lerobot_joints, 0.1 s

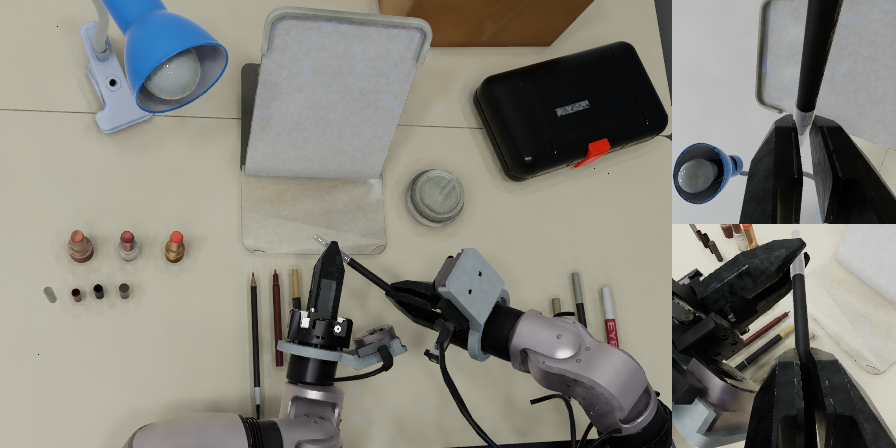R joints -42 -51 17 -23 65 63 10, 301 -38 136, 42 69 -58, 83 -56 -6, 7. L joints -56 25 -87 -9 -10 70 68, 342 29 133, 96 -14 23, 21 -10 -97, 9. Camera 142 206 874, 29 -23 -93, -2 -97 23
{"right_j1.pos": -42.3, "right_j2.pos": -50.6, "right_j3.pos": 17.2, "right_j4.pos": -23.2, "right_j5.pos": 64.8, "right_j6.pos": 63.3, "right_j7.pos": 10.1, "right_grip.pos": 9, "left_j1.pos": -56.0, "left_j2.pos": 24.5, "left_j3.pos": -86.7, "left_j4.pos": -8.7, "left_j5.pos": -10.4, "left_j6.pos": 70.5, "left_j7.pos": 68.5, "left_grip.pos": 11}

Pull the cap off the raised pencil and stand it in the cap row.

{"right_j1.pos": -39.5, "right_j2.pos": -53.0, "right_j3.pos": 15.6, "right_j4.pos": -25.0, "right_j5.pos": 65.1, "right_j6.pos": 62.5, "right_j7.pos": 11.9, "right_grip.pos": 0, "left_j1.pos": -56.9, "left_j2.pos": 28.2, "left_j3.pos": -86.8, "left_j4.pos": -8.5, "left_j5.pos": -10.4, "left_j6.pos": 67.0, "left_j7.pos": 67.0, "left_grip.pos": 0}
